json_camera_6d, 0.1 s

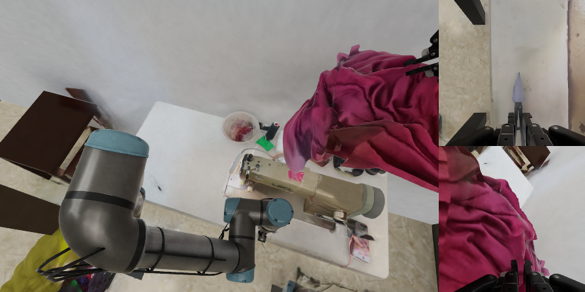R 330 -134 382, -29 -2 96, -29 -95 -11, 10. L 169 321 912, 0 45 89, 30 -85 42, 13. Camera 996, 0 -45 -89
{"right": {"position": [0.330, -0.134, 0.382], "rotation": [-0.911, 0.309, -0.273, -0.290, -0.951, -0.106], "gripper": 0.010}, "left": {"position": [0.169, 0.321, 0.912], "rotation": [-0.953, -0.270, 0.137, 0.303, -0.853, 0.425], "gripper": 0.013}}

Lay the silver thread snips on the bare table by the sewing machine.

{"right": {"position": [0.330, -0.134, 0.382], "rotation": [-0.911, 0.310, -0.273, -0.291, -0.951, -0.107], "gripper": 0.000}, "left": {"position": [0.171, 0.330, 0.928], "rotation": [-0.953, -0.270, 0.136, 0.302, -0.853, 0.425], "gripper": 0.034}}
